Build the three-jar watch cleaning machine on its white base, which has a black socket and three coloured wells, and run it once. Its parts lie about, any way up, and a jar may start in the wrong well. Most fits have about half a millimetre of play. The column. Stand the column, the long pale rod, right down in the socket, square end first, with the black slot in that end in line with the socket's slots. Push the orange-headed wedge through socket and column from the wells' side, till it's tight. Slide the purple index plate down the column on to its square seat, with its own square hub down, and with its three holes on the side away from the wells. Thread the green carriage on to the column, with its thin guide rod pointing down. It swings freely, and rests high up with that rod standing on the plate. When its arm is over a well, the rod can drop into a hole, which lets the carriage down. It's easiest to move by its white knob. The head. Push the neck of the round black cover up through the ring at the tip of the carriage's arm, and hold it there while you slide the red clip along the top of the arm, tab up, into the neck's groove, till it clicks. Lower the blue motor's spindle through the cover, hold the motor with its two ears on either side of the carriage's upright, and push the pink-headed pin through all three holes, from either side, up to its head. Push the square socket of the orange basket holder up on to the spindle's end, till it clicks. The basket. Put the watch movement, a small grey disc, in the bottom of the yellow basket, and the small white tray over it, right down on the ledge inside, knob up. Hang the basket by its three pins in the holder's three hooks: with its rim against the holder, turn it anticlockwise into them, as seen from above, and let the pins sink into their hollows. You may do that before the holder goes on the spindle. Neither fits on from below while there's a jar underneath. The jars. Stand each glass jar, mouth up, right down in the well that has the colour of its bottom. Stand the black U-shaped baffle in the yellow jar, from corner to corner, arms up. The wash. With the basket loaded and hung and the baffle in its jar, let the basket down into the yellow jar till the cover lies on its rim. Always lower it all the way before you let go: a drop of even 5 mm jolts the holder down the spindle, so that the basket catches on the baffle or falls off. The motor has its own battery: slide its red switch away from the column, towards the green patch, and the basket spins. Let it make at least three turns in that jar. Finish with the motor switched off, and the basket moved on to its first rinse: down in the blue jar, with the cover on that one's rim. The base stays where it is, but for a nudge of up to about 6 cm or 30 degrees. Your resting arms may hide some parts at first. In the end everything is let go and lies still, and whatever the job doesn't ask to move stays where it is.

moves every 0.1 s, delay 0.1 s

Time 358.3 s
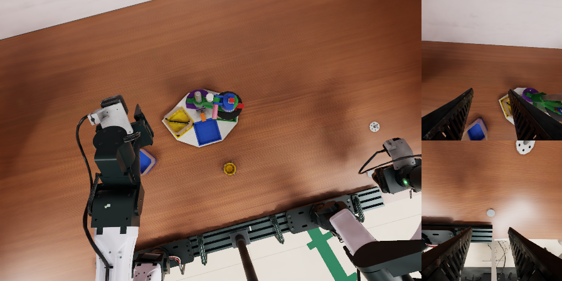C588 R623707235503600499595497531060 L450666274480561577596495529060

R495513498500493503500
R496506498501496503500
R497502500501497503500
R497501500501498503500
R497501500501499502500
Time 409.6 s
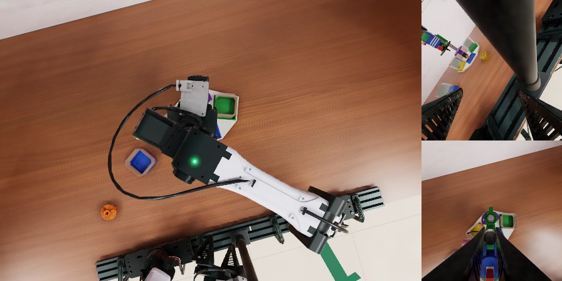C588 R490666281504578562600499494018 L507702188521544587567559454094

R497501502
R497500502
R497500501
R497500501
R497501501
R497500501
R497500501
R497500501
R497500501500500501510 L498488498494501500500
R497500502500500501510 L495475496488502500500
R496499502500500502506 L494468495483503500494
R495498502 L494469494482504502494
R493486495501499503500 L489465494480506506494
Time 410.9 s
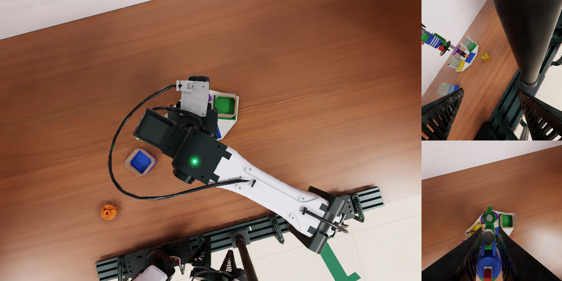C588 R491666281505579561600499494027 L505694188525553581567552446090

R492473488502499504500 L485459493477508508500
R499455489504498507500 L482453494472508508500
R506443491506497510500 L480452496470508510500
R521447502506496509514 L481473508473502513500
R534446510506495509514 L483494517476497515500
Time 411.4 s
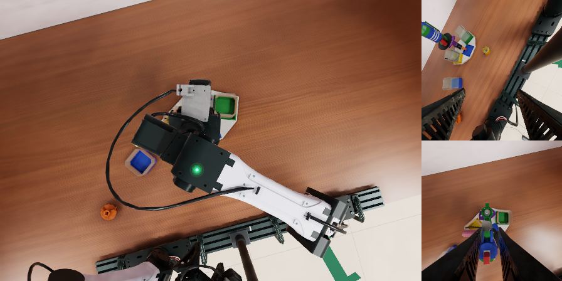C588 R493660277506580560600496495031 L498674190523576560566534433086

R544445516506493508520 L479518523479495518500
R548449520506492505514 L480528523481494516500
R543454518506490503511 L473531528481492510500
R538458515505489502505 L464532533480489506500
R529460512505490503500 L456528533482488500500
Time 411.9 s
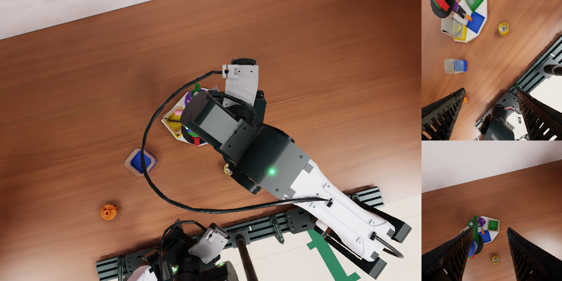C588 R511643284498576565600503500058 L485679204497590543578529445086

R521461510506491504500 L453527530484490496500
R512466506506492505500 L448525522488492492500
R509467504506493506500 L446523517492494490500
R505469502506494507500 L444520509497495490500
R502471501506496507500 L444517505501496490500
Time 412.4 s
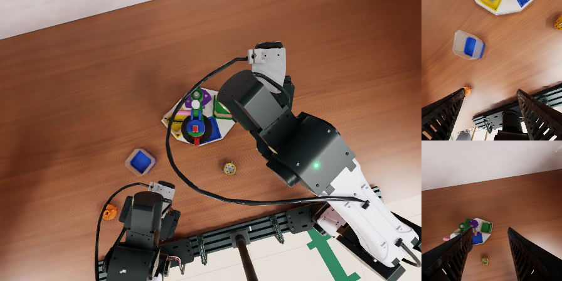C588 R520638288495576565600500507059 L459688216490596527594518472086

R498479501505497506500 L444516496505496492500
R496487502504499504500 L445515491508496493500
R496488502504499504500 L450515482505493494500
R496487502504499504500 L455515479502490494500
R497487503504499504500 L468512483495486494500
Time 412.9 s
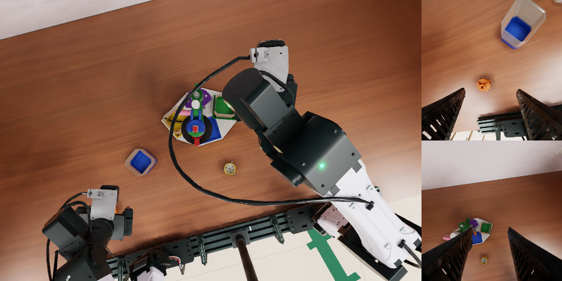C588 R520637288494576565600500508059 L431694211489595529599513497086

R497488503504499504500 L476507489490482493500
R497488502504499504500 L484505493487479493500
R497488502503499504500 L485504494485475493500
R498489501503499504500 L492514492486477493500
R498488501503499504500 L496522492487480494500
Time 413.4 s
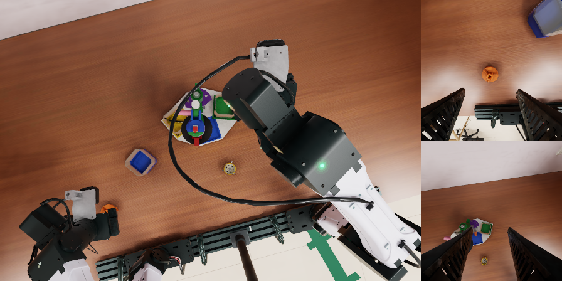C588 R520637288494575566600501508059 L424699205495599509598503519086

R498488501503499504500 L497521497493486497500
R498488501503499504500 L498518501498492499500
R498488501503499504500 L501512501500496499500
R498488501503499504500 L503508501
R498488501503499504500 L503506501
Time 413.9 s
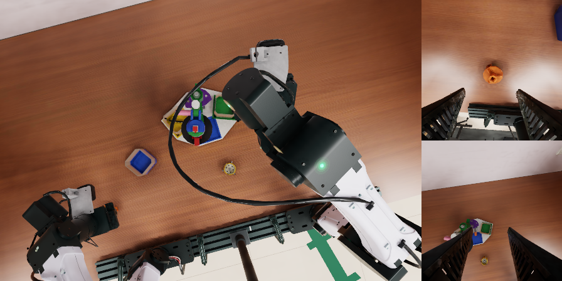C588 R519637288494575566600501508059 L422705204497600501595503532086

R498489501503499503500 L503505501
R500490500502499502500 L503505501
R500491500 L503505501
R501493500 L503505501
R501495500 L503505501
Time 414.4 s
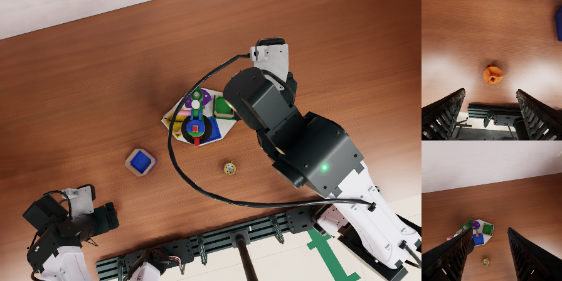C588 R519635288492574567600503510059 L422705204497600501594503533086

R501496500 L503505501
R501496500 L503504501
R501496500 L502502501
R501496500 L501501501
R501496500
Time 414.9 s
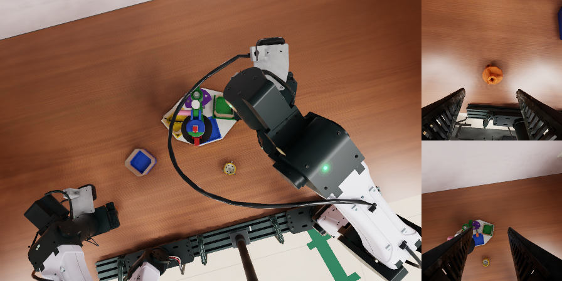C588 R518634288491574567599503510059 L422706204497600500594503533086

R501498500
hold
hold
R502499500
hold
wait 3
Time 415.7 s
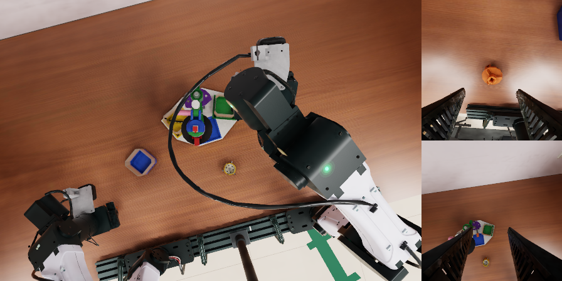C588 R519634288491574567599503510059 L422706204498600500594502533086

hold
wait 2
L500512500500500500485
L500524500500499500485
L502527498499499499493
L503523497
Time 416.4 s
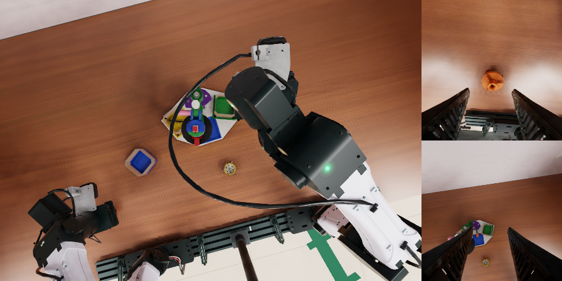C588 R519634289491574567599503510059 L422711204497600501594502533072

L501517498
L501515499
L501509499
L501504499
hold
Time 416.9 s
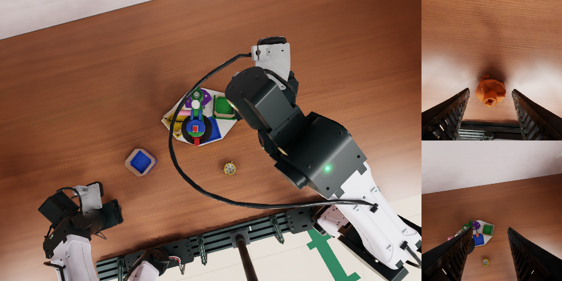C588 R519634288491574567599503510059 L423718204498600500594502533072

hold
hold
hold
L500500500500501500464
L500500500500501500464
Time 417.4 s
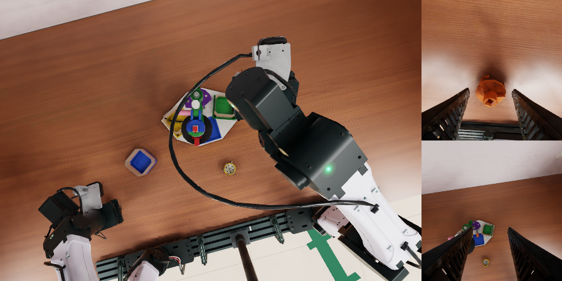C588 R519634288491573567599503510059 L423718204498600500594502534062

L499500500500501500483
L499499500500501500491
L499499500501501500491
L499499500501501500491
L495484505503501502490
L491469509505501505490
L497456511506503505490
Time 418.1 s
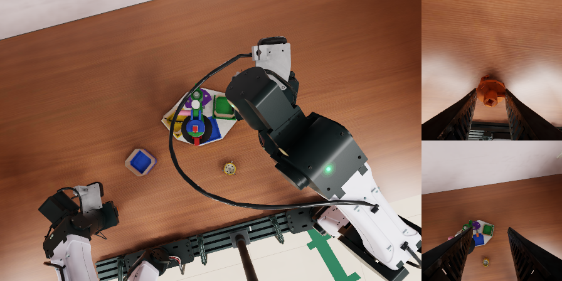C588 R519634288491573567599503510059 L423717204499600500594501534045

L502449513508504506490
L531463508507510504490
L554478504506513502490
L565484501505515502490
L565487499504513503490
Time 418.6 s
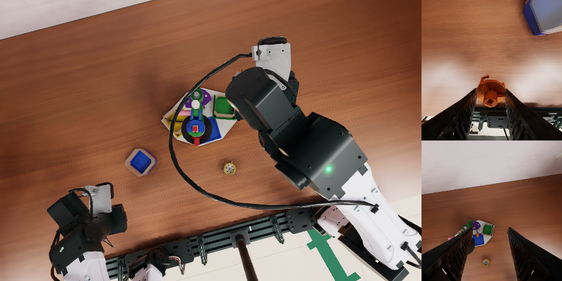C588 R519634288491573567599503510059 L435704206496600506598503519045

L562479506507512503490
L562473510509509503490
L562476509507507503490
L562477510506505503490
L562482516505502502490
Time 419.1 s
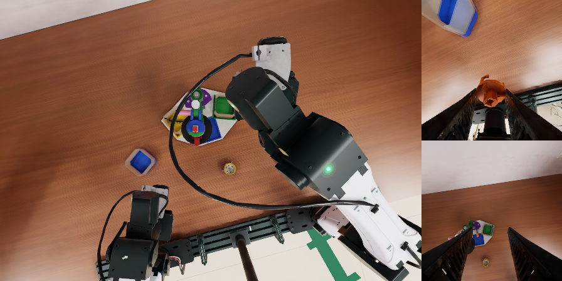C588 R519634288491573567599503510059 L466698208497599513599504487045

L561486523505499501490
L559492534503496499490
L557496541500494497490
L555499546498495497490
L556502547497496497490
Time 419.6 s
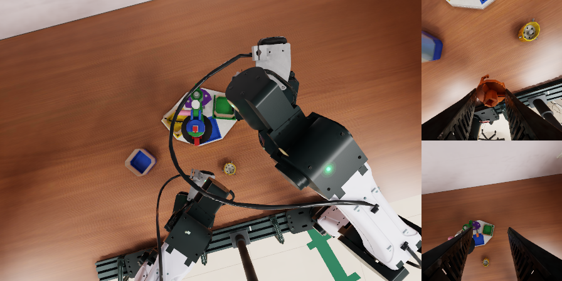C588 R519634288491573567599503510059 L492697218497599510598505482045

L555502545497498497490
L554502544497498496490
L545505537498499496490
L536508530499499496490
L518514515499499498490
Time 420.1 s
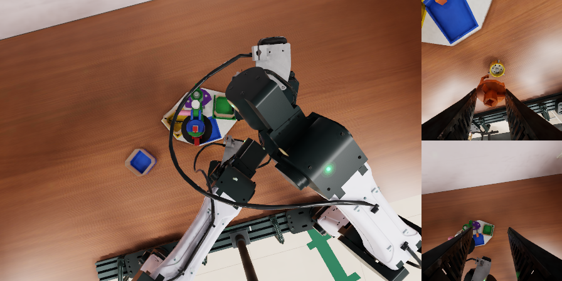C588 R519634288491573567599503510059 L511703235499600503599502484045

L506518504499500500490
L500511499
L497507497
L499503499
hold
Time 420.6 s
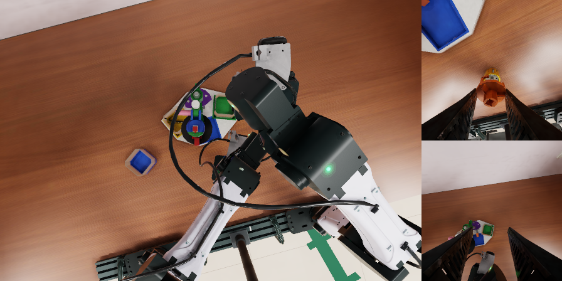C588 R519634288491573567599503510059 L514708237499600502599501485045

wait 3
L501504498499502501490
L503507497499504500490
L502509497499504500490
L501509497499504500490
L500506498499503500490
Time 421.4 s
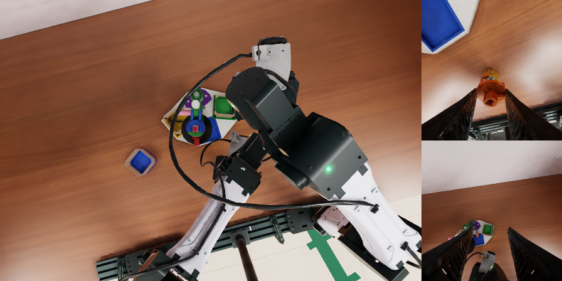C588 R519634288491573567599503510059 L515710237499600501599501484045

L500503498
hold
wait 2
L499501500
L499501501500500501490
hold
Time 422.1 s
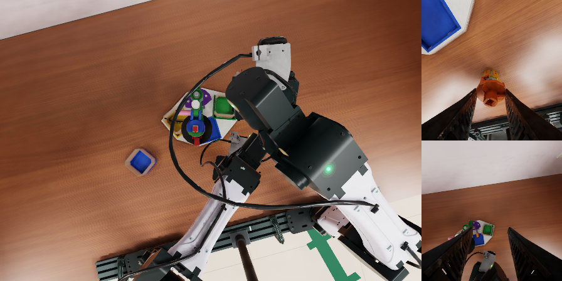C588 R519634288491573567599503510059 L514711237499600500598501482045

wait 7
L500498501
L500498502
L500498502
L501498502
L501498502
L502483507504498498490
L504469512506497496490
L503468513507497496490
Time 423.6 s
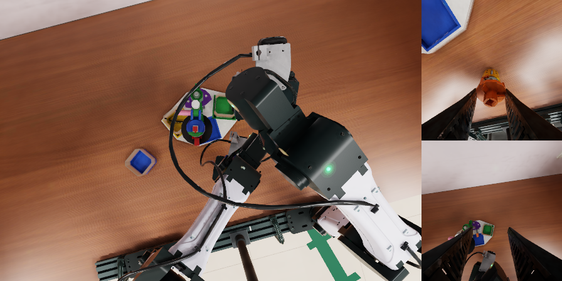C588 R519634288491573567599503510059 L514711236498600499598501482045

L502472512507497496490
L497492502503499499490
L495509497499500502490
L494509496
L494508497
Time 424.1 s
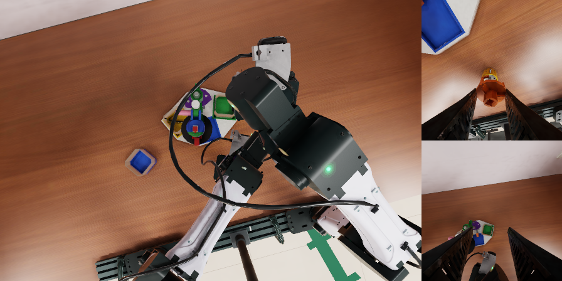C588 R519634288491573567599503510059 L515708237499600500599501483045

L495505499
L496504500
L496503500
L497503500
L497502500
L497502500
L497502500
L497502500
L496502500
L497502500
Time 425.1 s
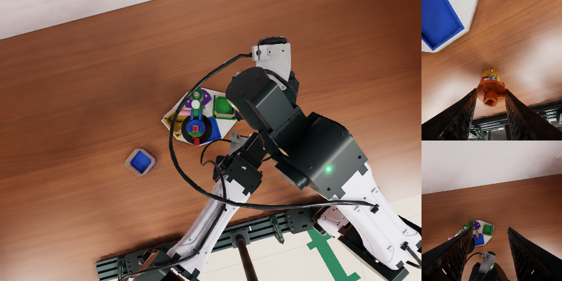C588 R519634288491573567599503510059 L514709237498600499599502483045

hold
hold
hold
L500503501501501500490
L501507501
L500505501
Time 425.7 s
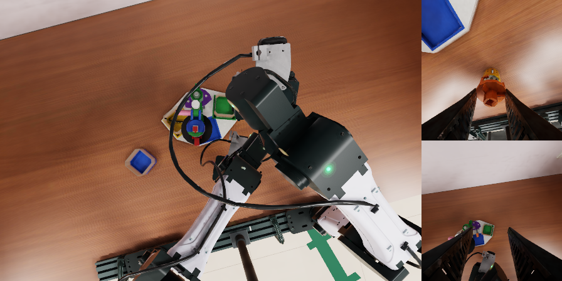C588 R519634288491573567599503510059 L514710237498600500599502483045

L499503500
hold
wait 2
L499503499
L500505499
L500506499
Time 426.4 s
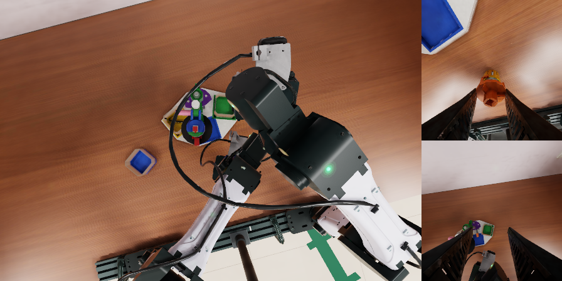C588 R519634288491573567599503510059 L514711237498600500599502483045

L500506500
L500508500
L500511500
L499508499
L499504499
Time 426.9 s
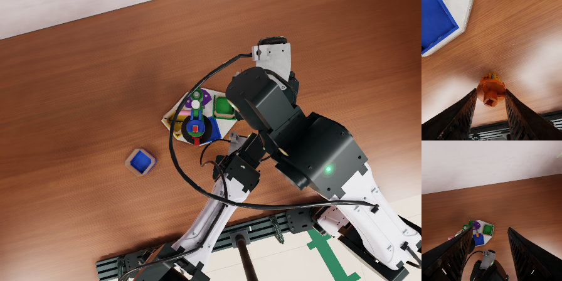C588 R519634288491573567599503510059 L514715237498600500599502483045

hold
hold
L500500501501500499514
hold
L500499499500501500496
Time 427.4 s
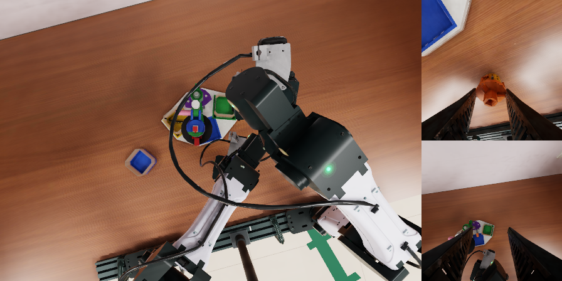C588 R519634288491573567599503510059 L514716237498600500599502483053

L501498500500501499489
L501498500500508499495
L501499500500516499500
L501499500500526499500
L501499499500533499500
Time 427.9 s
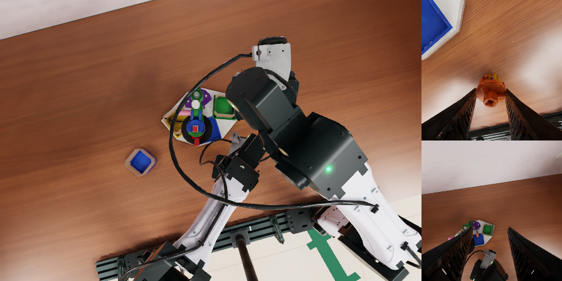C588 R519634288491573567599503510059 L514716237498600501597502474047

L501499499500538500500
L501499499500541500500
L501499500500542499500
L500499500500543499500
L501499499500543499500
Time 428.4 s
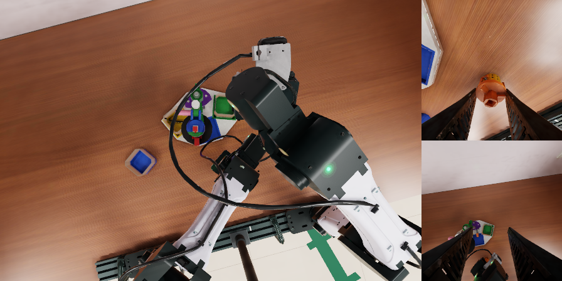C588 R519634288491573567599503510059 L514716237499600501575501434047

L501499499500543500500
L501499499499542500500
L501499499499541499500
L501499499499535499500
L501498499499530499500
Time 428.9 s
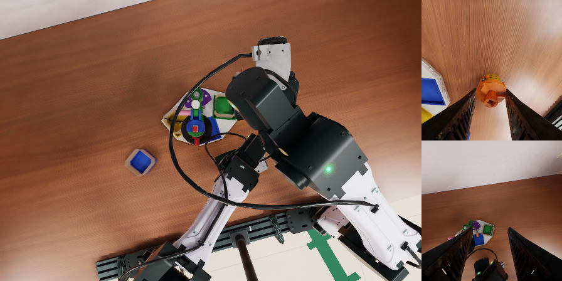C588 R519634288491573567599503510059 L514716238500600501534501406047

L501499499499522499500
L502499498499517499500
L502499498499510499500
L501499499499506499500
L501498499500503499500
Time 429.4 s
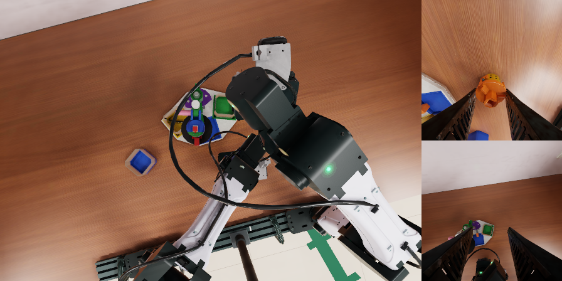C588 R519634288491573567599503510059 L514716238500600500511500401047

L501499499
L501498499
L501498498
L501499498
L501499499
L501498499
L501498498
L502498498
L501498499
L501498499
L501498499
L501498499
L501498499
L502498498
L501498499
L501498499
L501498499
L501498499
L501498499
L501498499
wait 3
L500498500
L501498500
L501498500
L501498500
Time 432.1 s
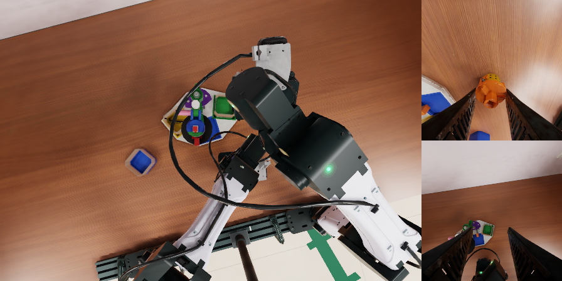C588 R519634288491573567599503510059 L514716238500600500509500400047

L501498500
L501498500
L501498500
L501498500
L502497501
L502497501
L502497501
L502497501
L501497501
L502497501
L502498501
L502497501
L501497501
L501497501
L501497501
L501498501
L501498501
L501498501
L501498501
L501498501500500500515
L502498501500500500515
L502497501500500500507
L502497502
L504480506502500498500
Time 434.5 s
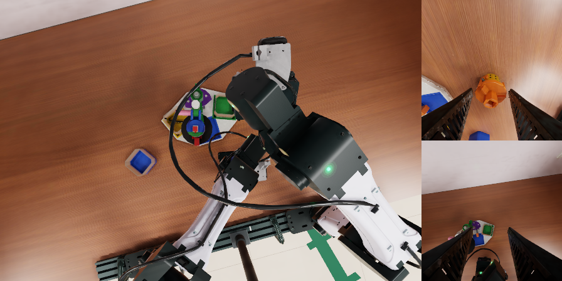C588 R519634288491573567599503510059 L514716238500600500509500400061

L506462510504500497500
L498445516510496497500
L488437519514491497500
L474434518517486498500
L466433520519483499500
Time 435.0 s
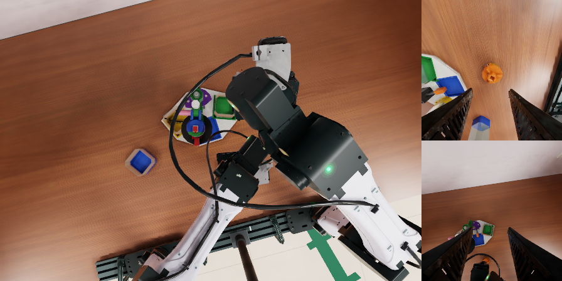C588 R519634288491573567599503510059 L512700238503600505511505401061

L463431519520482499500
L462430518520482499500
L461430518520481500505
L460431517520481500505
L460431517520481500500
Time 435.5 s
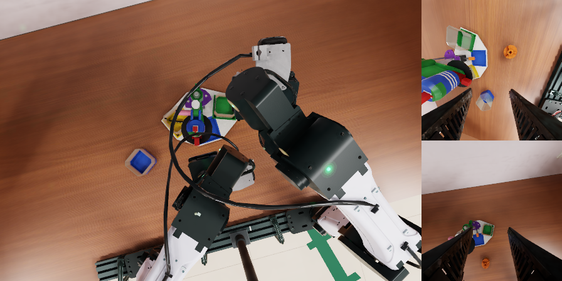C588 R519634288491573567599503510059 L498673241503596529531526409064

L459431515520481500500
L459430515520481500500
L458431514520480500500
L459442528520481500500
L460454541520481500500
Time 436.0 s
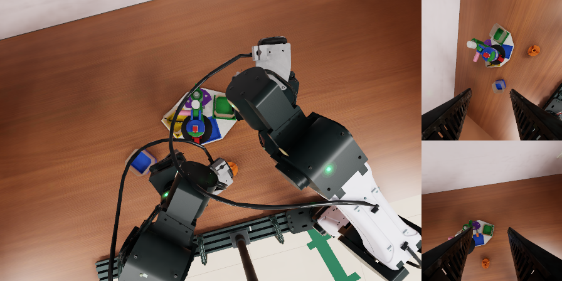C588 R519634288491573567599503510059 L484645245498585552549546426065

L469489556516485499500
L479521565511489498500
R498513487496500500505 L485545566506492498500
R497526474491499500505 L487553565503493498500
R496543462485499499508 L488549564505494496500
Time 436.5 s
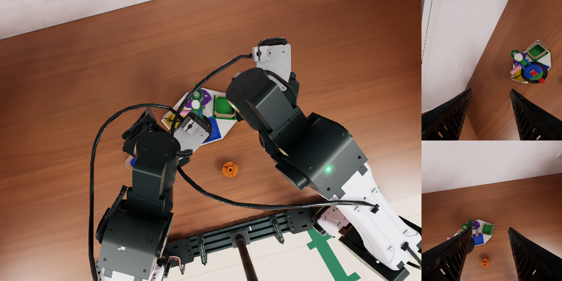C588 R520636287492575566600502509062 L474641269492568573564559452065

R491552455482499500506 L488546564507493494500
R489558453480500500509 L488547563507493494500
R488559453480500500506 L489549563506493494500
R489559452480501500509 L489544563507493493500
R490557452480501501506 L488537564509493493500
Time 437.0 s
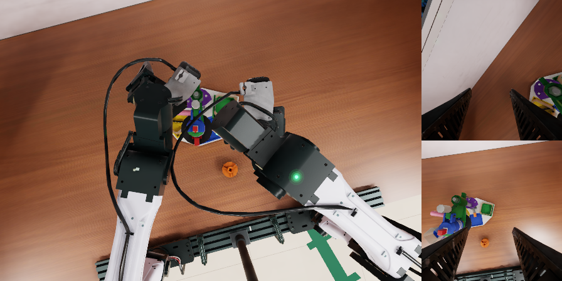C588 R518657271495588547599500510076 L472654297492553585572562468065

R490558452479501500507 L488533552507494494500
R490560451479501499500 L489530542504494495500
R491562451478501498500 L492521530503496496500
R492563451478501497500 L495513523504497497500
R493562452478501497500 L495506516503497497500
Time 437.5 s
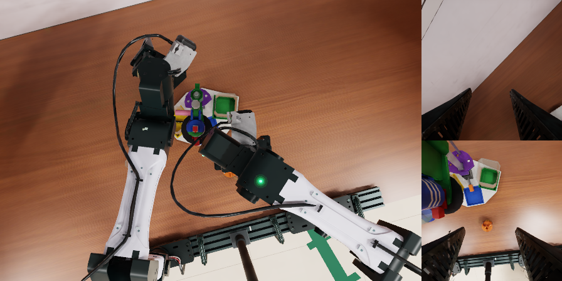C588 R516681254498597523599500511084 L470664313491545589576560477065

R493562451478501496500 L494506511501497498500
R496555460482501496500 L494508509499497498500
R497547469486501497500 L494508509499497498500
R499535481491501498500 L494508509500497498500
R501528488495501498500 L494507509500497499500
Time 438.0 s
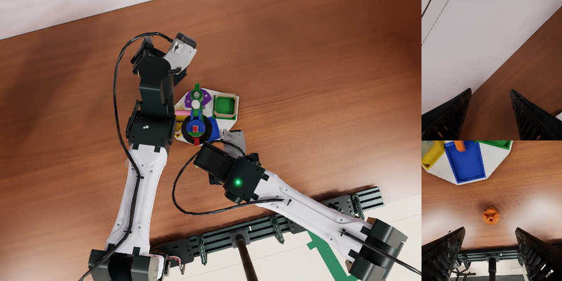C588 R513700241499600504599501510084 L470664314491543590577560479065

R502520490496500497500 L494508509
R503515491497500496500 L494508509
R503513491497500496500 L494508509
R503512491497500497500 L494508509
R503512492497500497500 L494508509
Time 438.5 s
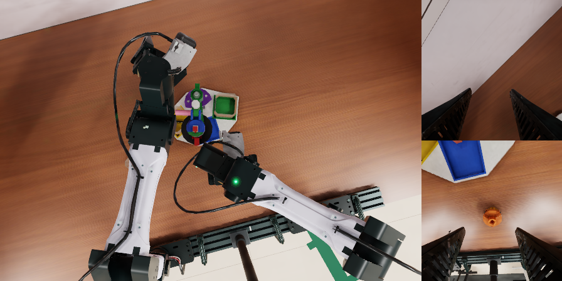C588 R513703240498600503600502510084 L470664314491543590577560479065

R503512492497499497500 L494508509
R503512492497499497500 L494508509
R503512492497499497500 L494506507
R503512492497499497500 L494502506
R503511492497499497500 L494501506
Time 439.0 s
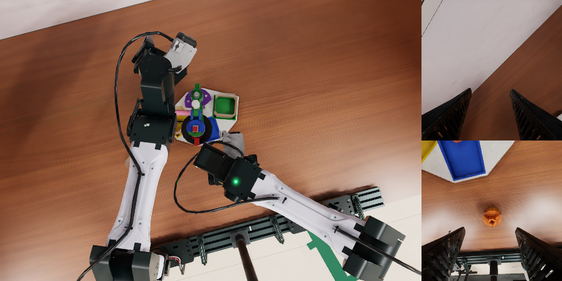C588 R513703240498600503600502509084 L470666315491544590577560479065

R503511492497499497500 L495501505
R503511492497499497500 L496501504
R503511492497499497500 L496501504
R503511492497499497500 L496501504
R502510493497499497500 L496501504
R501506496 L496501504
